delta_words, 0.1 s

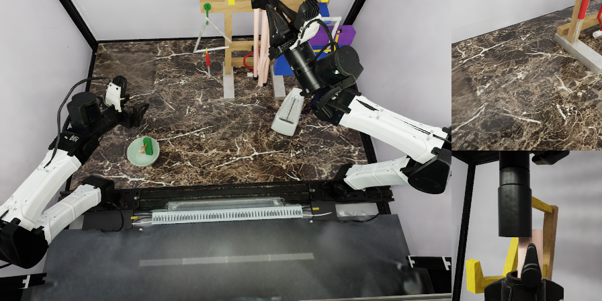R 100 369 481, -51 -45 73, 84 -8 53, 17. L -295 676 455, 43 42 80, 88 -1 -47, 69. Camera 878, -1 92 38, 100 1 0

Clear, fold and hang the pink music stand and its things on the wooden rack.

R right 3 up 4 near 2 tipleft 1 close 17 L right 0 close 1
